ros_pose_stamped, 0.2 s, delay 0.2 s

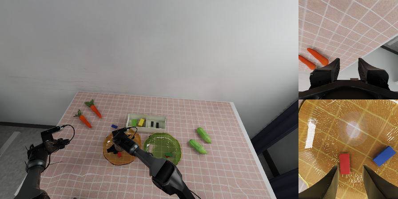R 316 137 60, 19 16 -97, 48 -87 -5, 35. L 281 468 142, 50 28 -82, -50 86 -1, 36. Camera -41 -44 903, 68 3 -73, 7 -100 3
right_pose: {position: {x: 0.3165, y: 0.1369, z: 0.0605}, orientation: {x: -0.961, y: -0.245, z: -0.112, w: 0.055}}
right_gripper: {position: 0.0350}
left_pose: {position: {x: 0.2813, y: 0.4676, z: 0.1418}, orientation: {x: -0.250, y: 0.921, z: 0.074, w: 0.290}}
left_gripper: {position: 0.0361}

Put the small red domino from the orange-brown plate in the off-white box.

right_pose: {position: {x: 0.3112, y: 0.1439, z: 0.0505}, orientation: {x: -0.961, y: -0.252, z: -0.103, w: 0.051}}
right_gripper: {position: 0.0358}
left_pose: {position: {x: 0.2812, y: 0.4677, z: 0.1417}, orientation: {x: -0.249, y: 0.921, z: 0.075, w: 0.290}}
left_gripper: {position: 0.0362}
